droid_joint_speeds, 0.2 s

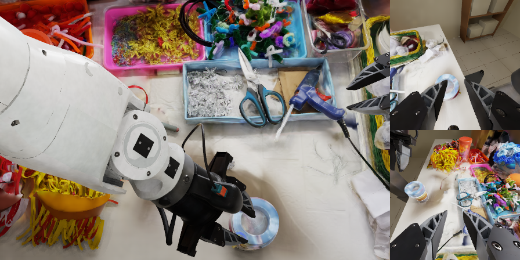R joints -44 -21 47 -83 27 6 85, 404 -273 212, 0 67 -74, 100 0 0, 32. L joints 133 92 -116 -129 -95 -26 -11, 191 -86 192, -24 -66 -72, -94 34 0, 35. Camera 93 -20 812, 37 2 -93, 5 -100 0

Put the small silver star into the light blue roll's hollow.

[0.00, 0.00, 0.00, 0.00, 0.00, 0.00, 0.00, 0.59, 0.02, 0.02, -0.02, 0.04, -0.04, 0.10, 0.01, 0.55]
